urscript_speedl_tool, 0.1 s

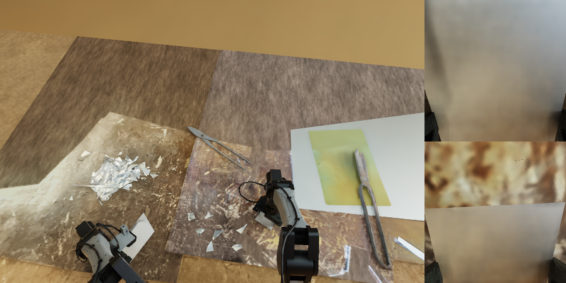R 222 1084 346, -3 100 -8, 81 -2 -58, 73. L -353 1088 187, 2 100 -4, 83 -4 -55, 84. Camera 1099, 0 84 55, 100 0 0

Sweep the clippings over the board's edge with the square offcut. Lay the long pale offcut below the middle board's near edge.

speedl(in_tool([-0.038, -0.090, -0.078, 0.17, 0.36, -0.61]), a=5) # right
rq_move(113) # right
speedl(in_tool([0.119, 0.119, -0.112, 0.07, 0.00, 0.76]), a=5) # left
rq_move(78) # left
